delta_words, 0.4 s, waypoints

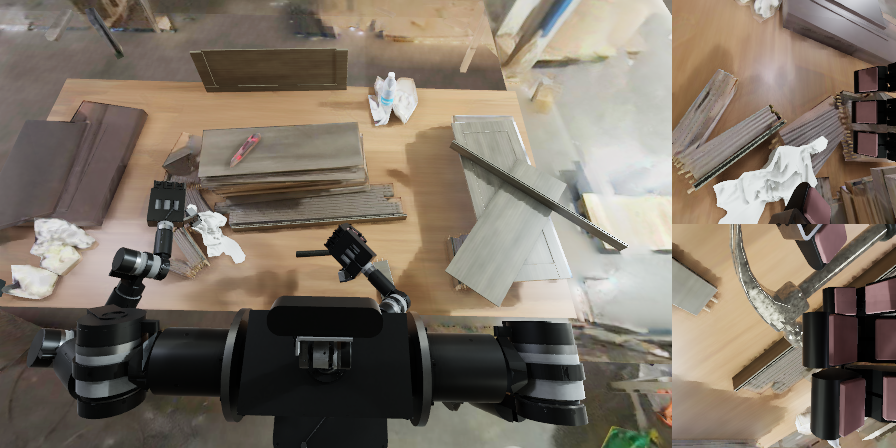R 46 1205 468, -64 75 16, 8 -14 99, 0, tips -16 94 159, -29 124 152, -17 94 83, -14 114 60. L -564 1122 579, 53 66 54, 79 -15 -59, 77, tips -24 -97 160, -8 -176 184, -14 -199 159, -15 -216 130. Camera 1370, 0 90 43, 100 0 0

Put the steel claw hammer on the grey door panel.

R right 118 up 8 away 23 cw 7 tipright 1i500500500m500500500r500500500 L right 0 tipaway 0 open 1t500500500m501500500r501499500
